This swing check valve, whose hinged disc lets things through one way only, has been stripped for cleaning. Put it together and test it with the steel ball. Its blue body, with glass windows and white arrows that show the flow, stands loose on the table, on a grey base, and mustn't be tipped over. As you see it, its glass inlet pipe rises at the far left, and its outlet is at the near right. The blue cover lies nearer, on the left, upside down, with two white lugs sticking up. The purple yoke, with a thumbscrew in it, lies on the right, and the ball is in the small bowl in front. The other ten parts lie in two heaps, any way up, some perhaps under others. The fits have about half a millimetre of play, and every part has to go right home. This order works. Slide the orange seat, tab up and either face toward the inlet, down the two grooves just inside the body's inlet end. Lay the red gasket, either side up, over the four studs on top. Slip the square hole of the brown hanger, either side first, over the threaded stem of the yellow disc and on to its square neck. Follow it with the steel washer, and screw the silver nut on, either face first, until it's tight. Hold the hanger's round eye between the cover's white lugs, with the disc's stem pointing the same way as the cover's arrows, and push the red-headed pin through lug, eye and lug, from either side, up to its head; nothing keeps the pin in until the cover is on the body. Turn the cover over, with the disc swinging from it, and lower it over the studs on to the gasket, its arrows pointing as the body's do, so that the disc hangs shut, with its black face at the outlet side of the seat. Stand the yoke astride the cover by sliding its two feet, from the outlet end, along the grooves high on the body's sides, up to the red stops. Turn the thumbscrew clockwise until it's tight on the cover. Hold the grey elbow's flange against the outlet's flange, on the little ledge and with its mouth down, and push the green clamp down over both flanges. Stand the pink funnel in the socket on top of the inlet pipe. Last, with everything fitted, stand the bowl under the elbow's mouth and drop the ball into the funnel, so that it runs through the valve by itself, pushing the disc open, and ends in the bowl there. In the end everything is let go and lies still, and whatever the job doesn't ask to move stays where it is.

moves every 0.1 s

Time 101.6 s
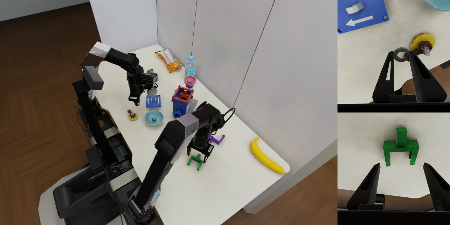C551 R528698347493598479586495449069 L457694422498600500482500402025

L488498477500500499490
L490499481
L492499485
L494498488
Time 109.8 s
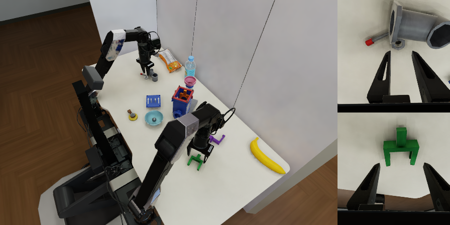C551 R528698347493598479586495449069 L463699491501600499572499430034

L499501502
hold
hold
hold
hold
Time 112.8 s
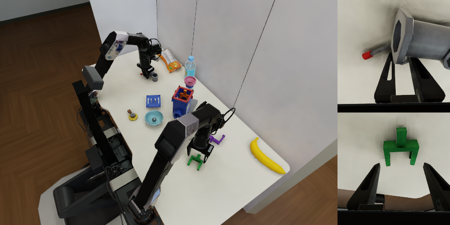C551 R528698347493598479586495449069 L463708492500600499573499431023

L500500500500500500478
L500500500500500500478
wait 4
L503491490500496500490
L507482481500493500490
L510480471500491499490
L511483466501488499490
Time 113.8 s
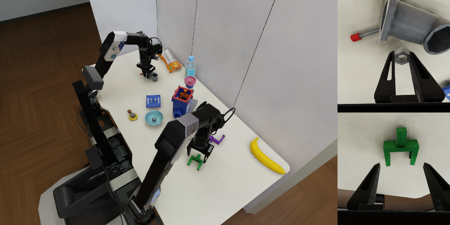C551 R528698347493598479586495449069 L465702485500600499582500443023

L507488472500492500490
L506490471500492500490
L506491467500487500490
L504493471500492500490
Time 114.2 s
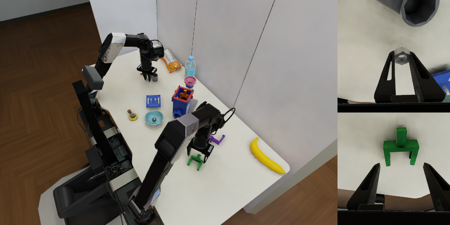C551 R528698347493598479586495449069 L467699473500600500590500457023

L502493470500492500490
L502493466500487500490
L502493472500492500490
L500494471500492500490
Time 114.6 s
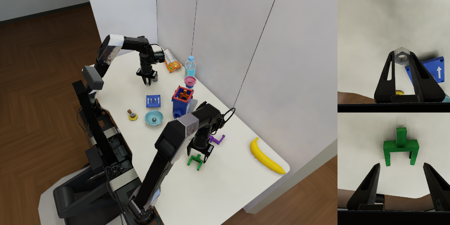C551 R528698347493598479586495449069 L468696464500600500595500470023

L499494466499487500490
L499495472499492500490
L497495472500492500490
L495495467500486501490
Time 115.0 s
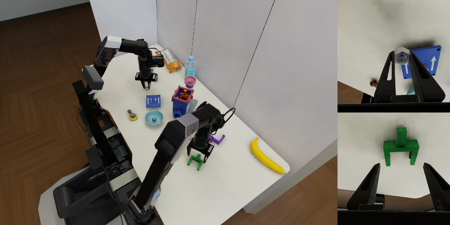C551 R528698347493598479586495449069 L467695452500600500600500492023

L497495473500493500490
L495495473500493500490
L493496469500486500490
L495497475500493499490
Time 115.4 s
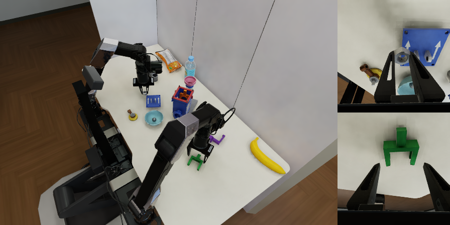C551 R528698347493598479586495449069 L465693442499600500600501508023

L493497474500492499490
L490496469500485500490
L492497476500493500490
L491498476499493500490
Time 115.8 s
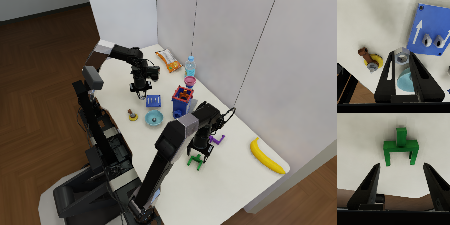C551 R528698347493598479586495449069 L463692432500600500598500521023

L487498471499486501490
L483498465500486500490
L483499469500488500490
L488499478500493500490
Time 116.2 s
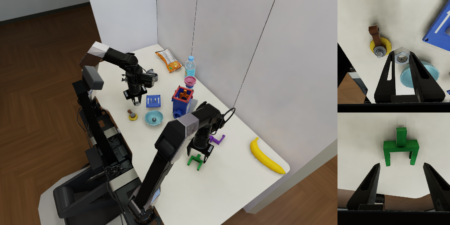C551 R528698347493598479586495449069 L457692421499600500589501545023

L490501483500494500490
L490503484499493500490
L490503485499494500490
L492502488500495500490
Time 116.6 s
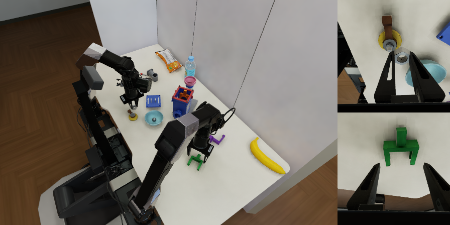C551 R528698347493598479586495449069 L454693416499600499585501553023

L495501492
L497503494500499500490
L497504495500498500490
L496505495500498500490
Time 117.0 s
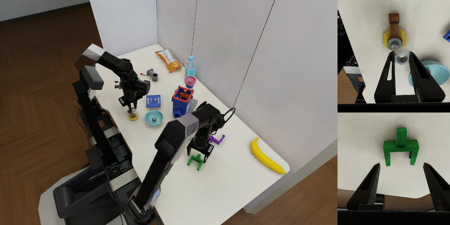C551 R528698347493598479586495449069 L452694414499600500582501557023

L496505494499498500490
L496506494499498500490
L497504495
L498502497
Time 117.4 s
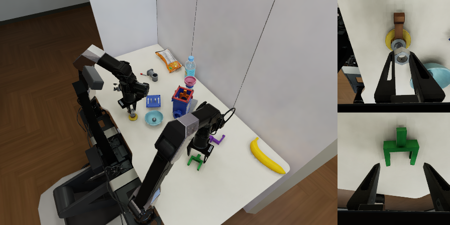C551 R528698347493598479586495449069 L451696413500600499581501559023

L499500498
L499500498
L499500498
L499500498
hold
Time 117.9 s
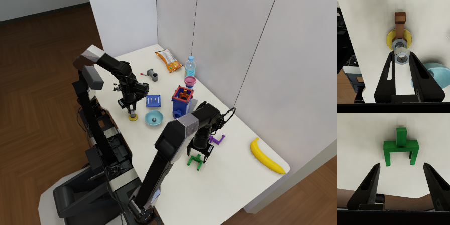C551 R528698347493598479586495449069 L451696412500600499581501559023

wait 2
L499504500
L498507500
L498505500
L499504500
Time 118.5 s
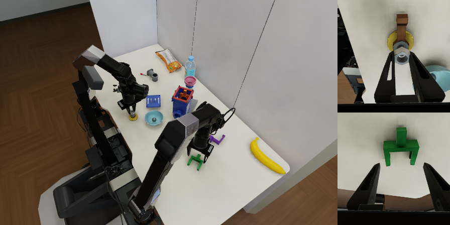C551 R528698347493598479586495449069 L451698412500600499581501559023

L500506500
L499508500
L499508500
L500504500
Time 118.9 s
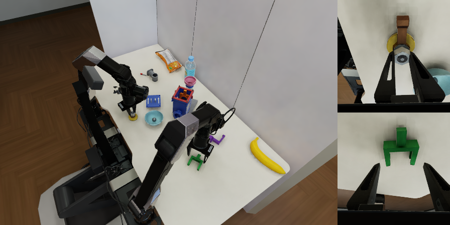C551 R528698347493598479586495449069 L451700412500600499581501559023

hold
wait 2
L500501501501523501490
L500501500500546501490
L500502500500537501490
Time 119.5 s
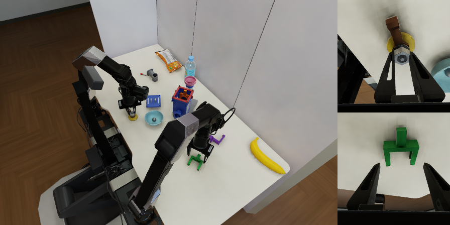C551 R528698347493598479586495449069 L450700412499600499597501523023

L501502501500522500490
L501502501500533500490
L501502501500548500490
L501501500500552500490
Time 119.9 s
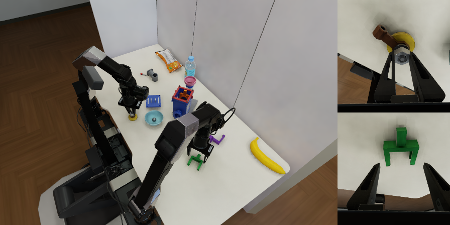C551 R528698347493598479586495449069 L451701412500600499593500464023

L500501500500551500490
L501502501500536500490
L501502500500522500490
L501501500500534500490
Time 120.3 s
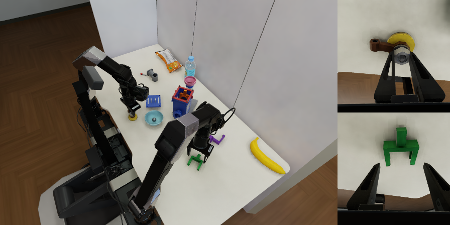C551 R528698347493598479586495449069 L451701412500600499560500420023

L501501500500548500490
L501502500500537500490
L500503500500523500490
L500502500500534500490
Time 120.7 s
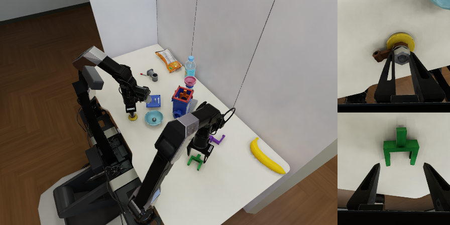C551 R528698347493598479586495449069 L451701412500600499510499400023

L500501500500548500490
L500501500500551500490
L500502500500551500490
L500502500500537500490
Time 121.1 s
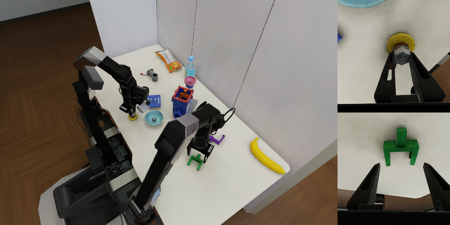C551 R528698347493598479586495449069 L451701412500600499441499419023

L500502500501522500490
L500502500501534500490
L500502500500549500490
L500502500500537500490
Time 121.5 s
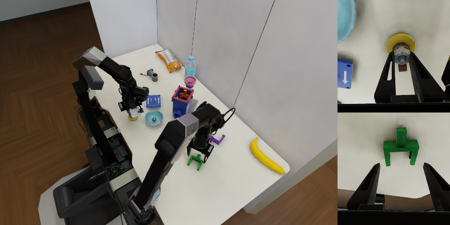C551 R528698347493598479586495449069 L451701411500600499407500462023

L499502500500522501490
L500502500500534500490
L500502501500548500490
L499502501500537500490
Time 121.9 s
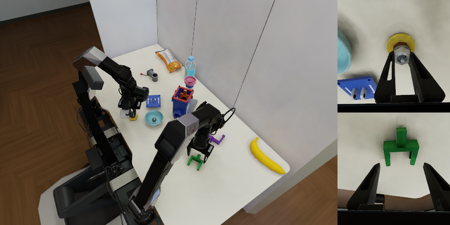C551 R528698347493598479586495449069 L451701411500600499401500516023

L499503501500522500490
L500503501500534500490
L500502501500548500490
L500502501500551500490
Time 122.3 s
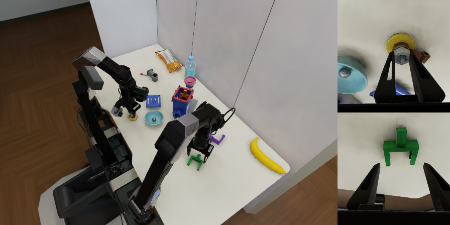C551 R528698347493598479586495449069 L451701411500600499427501568023

L500502501500551500490
L500502501501537500490
L500503501501522500490
L500503501500534501490
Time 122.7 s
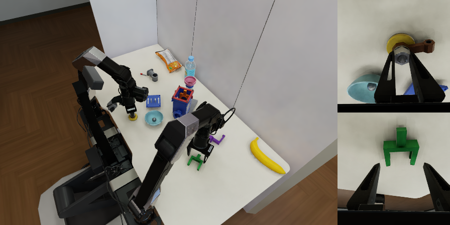C551 R528698347493598479586495449069 L450702411500600499475501597023

L500503500500549501490
L501503501500528500490
L501503501500505500490
L501503500
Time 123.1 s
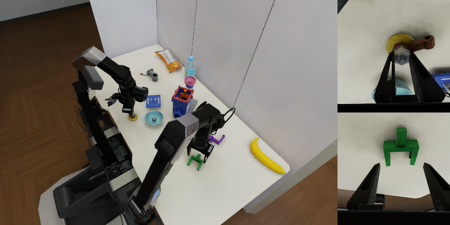C551 R528698347493598479586495449069 L450702412500600499508501600023

L501502500
L501503500
L501503500
L501502500
L501502500
L501502500
L501502500
L501502500
L500502500
L500502500
L501499500501500500524
L501496500501500500524
L501496500500500500518
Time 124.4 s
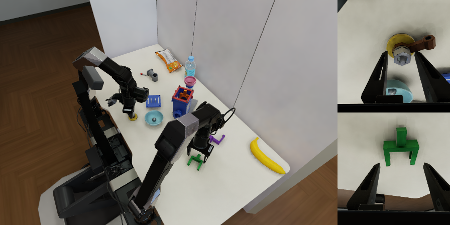C551 R528698347493598479586495449069 L450702412499600499508501600044

L500495501
L499496501500478500500
L499496501501457500500
L499496501501451500500
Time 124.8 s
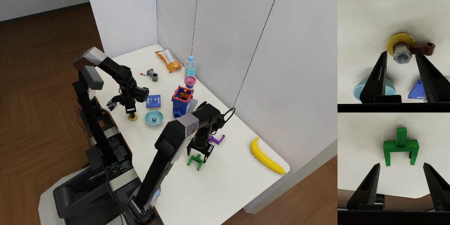C551 R528698347493598479586495449069 L451702411500600499466500594045

L499497501500451500500
L499497501500452499500
L499497501501451500500
L499496501500451500500
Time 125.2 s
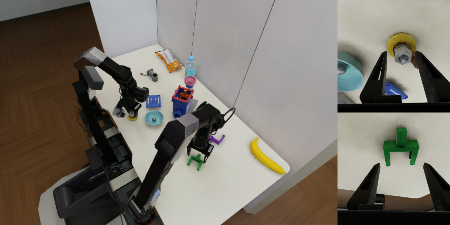C551 R528698347493598479586495449069 L451702411500600499410500544045

L498497501500452500500
L498497501501451499500
L499496501501451499500
L499496501500452500500
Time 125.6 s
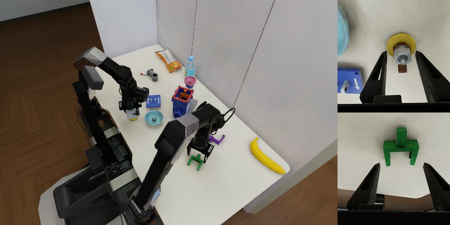C551 R528698347493598479586495449069 L451702412500600500402500479045

L499496501500452500500
L499496501500451500500
L498497501500451500500
L498497501500451499500
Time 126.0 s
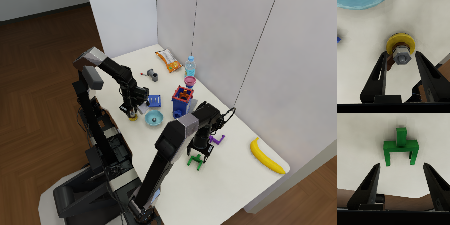C551 R528698347493598479586495449069 L451702412500600500451500413045

L499496501501451499500
L499496501501451500500
L499496501500451500500
L499496501500451499500
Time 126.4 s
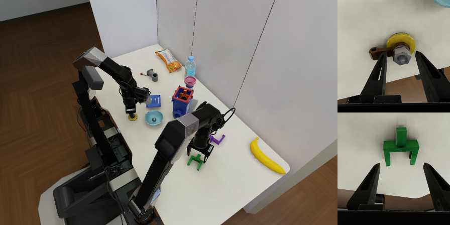C551 R528698347493598479586495449069 L451702412499600500525500403045

L499496501500452499500
L499496500500452500500
L499496501500451500500
L499496501500473500500
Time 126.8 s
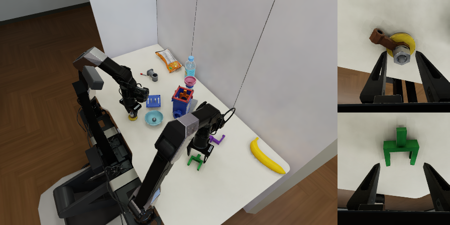C551 R528698347493598479586495449069 L451702412499600500581500441045

L499496501500495499500
L498496501
L498496501
L499496501
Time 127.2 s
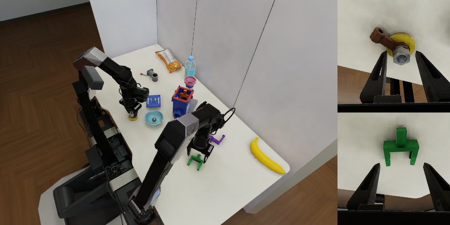C551 R528698347493598479586495449069 L451702412500600500582500443045

L499496501
L499497500
L499498500
hold
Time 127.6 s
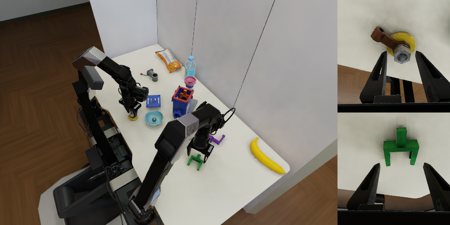C551 R528698347493598479586495449069 L451701412500600500582500443045

hold
hold
L500500500500500500460
L500500500500500500460
L500500500500500500470
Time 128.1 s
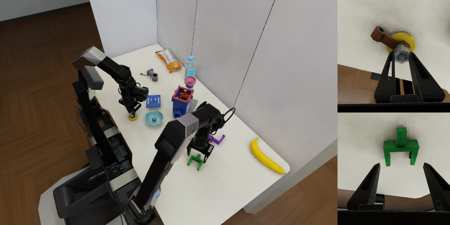C551 R528698347493598479586495449069 L450701412500600500582500443023

L500500500500500500478
L500500500500500500478
L500500500500500500478
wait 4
L500501500500508500490
L500502500500516500490
L501503500500518500490
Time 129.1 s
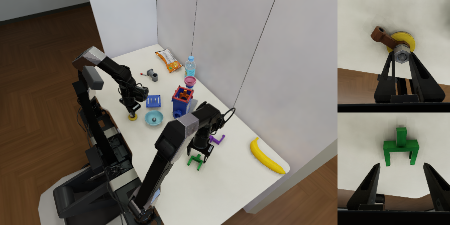C551 R528698347493598479586495449069 L450701412500600500573500431023

L501503500500518500490
L501503500500532500490
L501502500500546500490
L501502499500550500490
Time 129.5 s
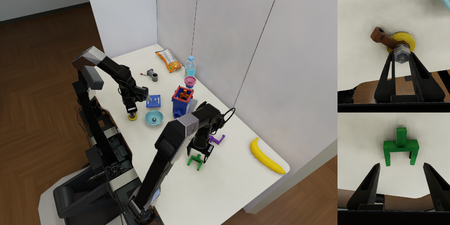C551 R528698347493598479586495449069 L451701412500600499525499403023

L501502499500550500490
L501502500500527500490
L501502500500505500490
L501502500
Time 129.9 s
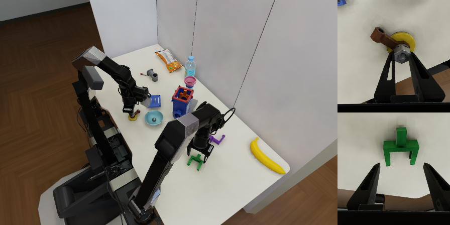C551 R528698347493598479586495449069 L451701412500600499492499400023

L501502500
L501502500
L500502499
L500502499
L501502500
L501502500
L501502500
L501502500
L500502500
hold
L501497501
L501493502
L500494502
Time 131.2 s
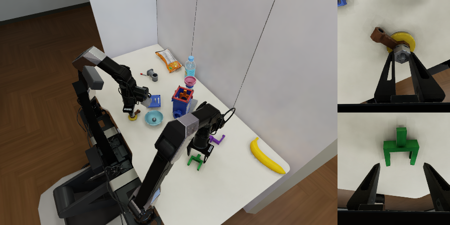C551 R528698347493598479586495449069 L451701412500600499492499400023

L499495501
L499496501500479500490
L499496501500459500490
L499497501500455500490
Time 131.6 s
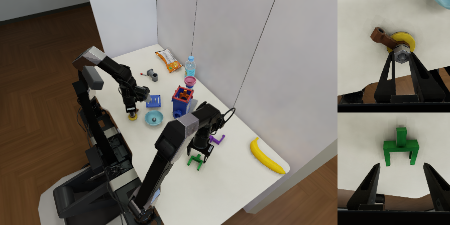C551 R528698347493598479586495449069 L451701412500600499523500403023

L499497501500456500490
L499497501500455500490
L499497501500455500490
L499498501500475500490
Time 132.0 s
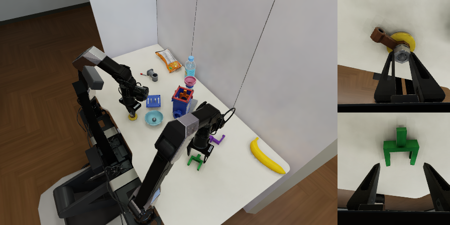C551 R528698347493598479586495449069 L451701412500600499581500441023

L499500501500495500490
L499500501
L498500501
hold
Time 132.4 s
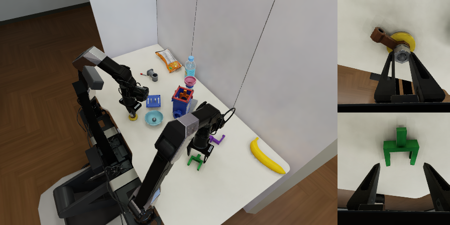C551 R528698347493598479586495449069 L451701412500600499582499443023

L498499501
hold
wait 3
L499499501500500500514
L499499501500500500512
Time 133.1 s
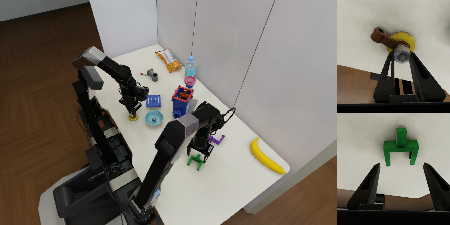C551 R528698347493598479586495449069 L451701412500600499582500443028

L500499500500500500509
hold
hold
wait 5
L500488501500500500517
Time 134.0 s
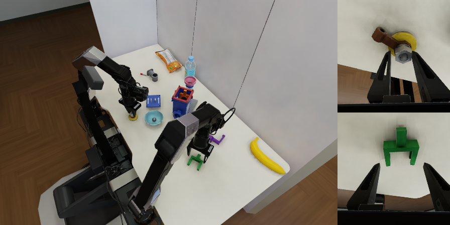C551 R528698347493598479586495449069 L450701412499600500582500443037

L501475502500499500517
L507477511502504500509
L512484521505509500500
L515494529507512502500
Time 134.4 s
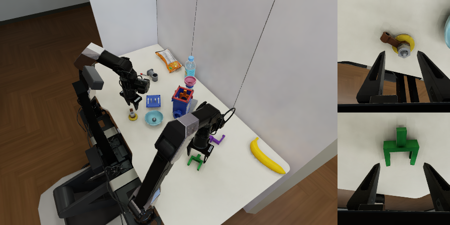C551 R528698347493598479586495449069 L452693417500600503578502438050

L516501533507515504500
L510504521504508503500
L508504519503508504500
L510503524504515505500
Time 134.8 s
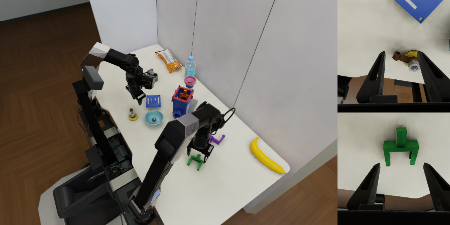C551 R528698347493598479586495449069 L457693426497599510565510424050

L512503530504515505500
L511504529504516505500
L509503528503516505500
L508503527503516506500
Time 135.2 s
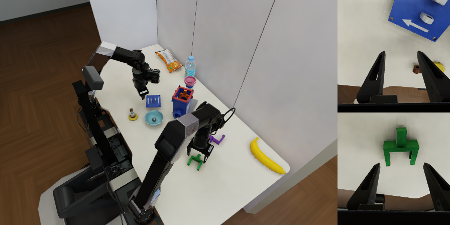C551 R528698347493598479586495449069 L462693439494598518539519410050

L508502527503516506500
L508502526502517506500
L507502525501517506500
L507502525501516505500
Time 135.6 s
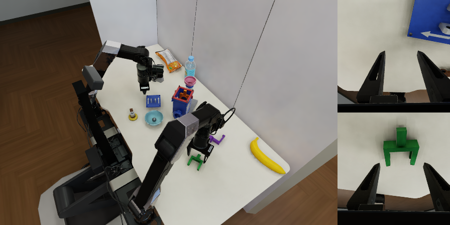C551 R528698347493598479586495449069 L465693450492597523512524404050

L506502525502516505500
L506501525502516506500
L506501524501516506500
L506502524501516506500
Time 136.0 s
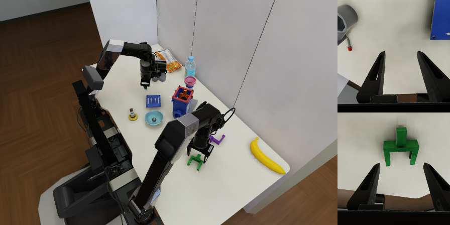C551 R528698347493598479586495449069 L467693458492596527489526404050

L506502524501517506500
L506502525501517506500
L506502525502516506500
L505502525502516506500
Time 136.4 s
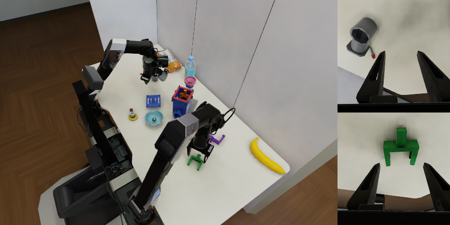C551 R528698347493598479586495449069 L469692469491594532458526413050

L506503525502516506500
L507503527502516506500
L507504527503516506500
L506504527503515506500
